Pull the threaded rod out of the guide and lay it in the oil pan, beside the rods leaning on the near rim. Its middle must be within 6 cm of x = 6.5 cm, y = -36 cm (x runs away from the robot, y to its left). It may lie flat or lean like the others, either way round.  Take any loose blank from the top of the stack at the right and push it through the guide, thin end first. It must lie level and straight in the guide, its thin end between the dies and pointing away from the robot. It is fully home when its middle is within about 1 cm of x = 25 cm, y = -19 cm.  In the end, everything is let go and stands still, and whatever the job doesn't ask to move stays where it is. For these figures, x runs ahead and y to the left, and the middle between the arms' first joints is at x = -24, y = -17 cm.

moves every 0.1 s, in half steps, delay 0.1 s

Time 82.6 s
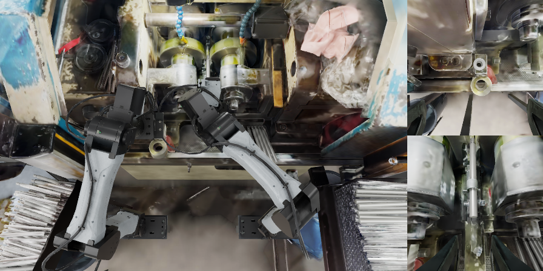C572 R506703348502571570600499498033 L457691326501590544600500499098

done
